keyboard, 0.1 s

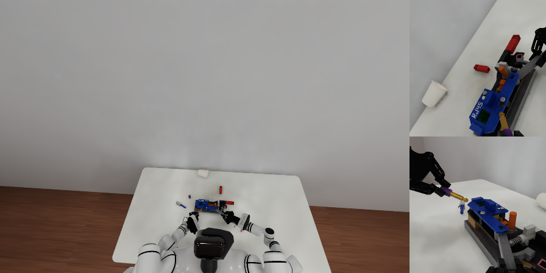R 131 1268 362, -77 41 50, 54 0 84, 14. L -57 1203 342, 30 68 67, 41 54 -73, 16. Camera 1338, 0 75 66, 100 0 0

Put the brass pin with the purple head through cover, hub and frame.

R> x14 L> d5 r7 w7 e2 j3 x16
